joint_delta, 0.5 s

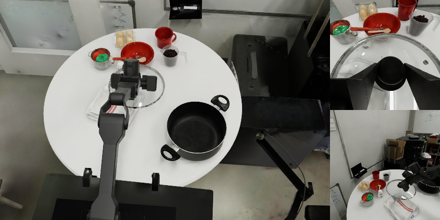R joints 2 157 111 3 -2 1, 653 30 140, 73 6 -68, 5 -100 -3, 41. Camera -208 -197 1266, 54 6 -84, 12 -99 0

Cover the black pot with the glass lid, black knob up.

R504450478496513489459
